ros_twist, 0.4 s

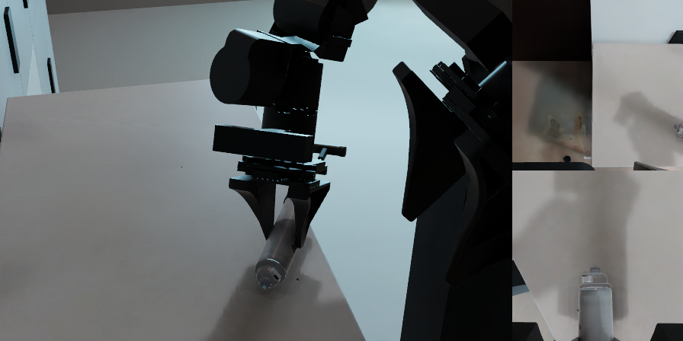R 378 -20 37, 20 39 -90, 85 -52 -4, 31. L 337 245 219, 72 -1 -69, 0 -100 1, 74. Camera 556 639 542, -18 -83 -52, -98 21 0

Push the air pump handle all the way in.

right_twist: {linear: {x: 0.043, y: -0.055, z: -0.001}, angular: {x: -0.01, y: 0.00, z: -0.69}}
right_gripper: {position: 0.000}
left_twist: {linear: {x: -0.035, y: -0.087, z: -0.054}, angular: {x: -0.01, y: -0.13, z: -0.25}}
left_gripper: {position: 0.074}
